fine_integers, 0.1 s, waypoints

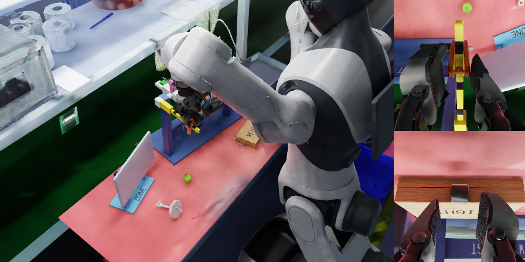R 233 -139 49, 44 10 -89, -22 97 0, 36. L 321 246 312, -17 1 -99, 6 100 0, 21. Camera -311 890 1140, 49 -52 -69, -73 -69 0
23334,-13938,4945,-3010,26570,652,3626,32067,24571,31230,-854,-29717,-33,2058

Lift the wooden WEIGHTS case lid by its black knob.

23243,-13985,3837,-2985,26450,701,3630,33834,24465,31242,-633,-29686,-54,558
